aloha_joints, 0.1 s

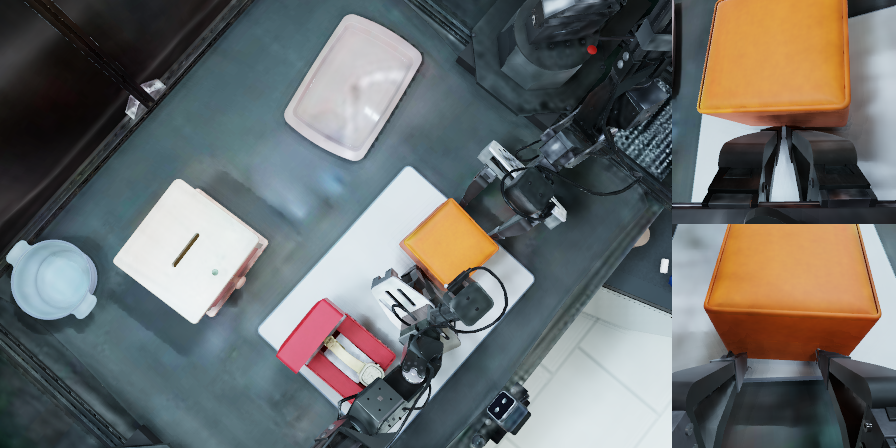R joints 48 2 71 68 -45 -22, -97 -193 34, 8 79 -61, 100 -8 3, 48. L joints -18 31 8 62 28 -59, -80 -73 31, 24 -64 -73, -94 5 -34, 1. Camera 11 13 848, 7 -7 -100, -76 -65 0
[-0.320, 0.540, 0.145, 1.078, 0.496, -1.036, 0.02, 0.836, 0.042, 1.232, 1.182, -0.787, -0.387, 0.79]

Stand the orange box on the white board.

[-0.341, 0.531, 0.151, 1.106, 0.489, -1.058, 0.04, 0.806, 0.050, 1.180, 1.164, -0.798, -0.398, 0.80]
